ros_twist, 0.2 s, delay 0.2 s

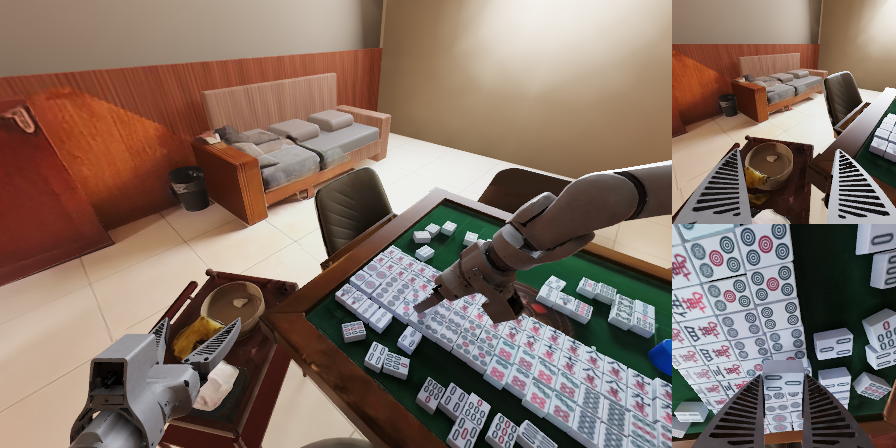R 468 -196 46, 33 25 -91, -60 80 1, 50. L 343 269 141, 93 2 -37, 2 -100 -2, 118. Base. Camera 49 25 583, 81 0 -59, 0 -100 0

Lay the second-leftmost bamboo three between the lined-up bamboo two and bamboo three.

right_twist: {linear: {x: -0.055, y: 0.069, z: -0.023}, angular: {x: -0.01, y: 0.04, z: 0.30}}
right_gripper: {position: 0.041}
left_twist: {linear: {x: 0.000, y: 0.000, z: 0.000}, angular: {x: 0.00, y: 0.00, z: 0.00}}
left_gripper: {position: 0.118}
cmd_vel: {linear: {x: 0.000, y: 0.000}, angular: {z: 0.00}}
